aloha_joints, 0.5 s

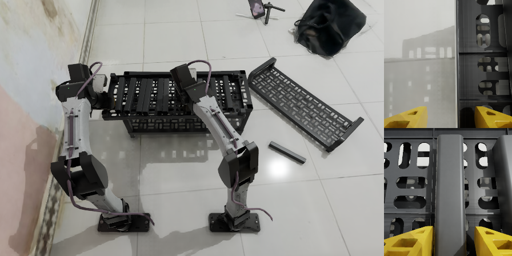R joints 28 108 111 -55 19 20, 451 -34 255, 66 1 -75, 3 -100 2, 30. L joints 14 98 102 -63 7 11, 413 302 246, 52 1 -85, 3 -100 0, 35. Camera -117 -35 940, 51 -1 -86, 0 -100 2
[0.249, 1.711, 1.777, -1.098, 0.125, 0.186, 0.37, 0.497, 1.877, 1.935, -0.967, 0.323, 0.347, 0.32]

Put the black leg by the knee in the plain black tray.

[0.249, 1.711, 1.777, -1.098, 0.125, 0.186, 0.36, 0.483, 1.798, 2.107, -1.188, 0.387, 0.454, 0.31]
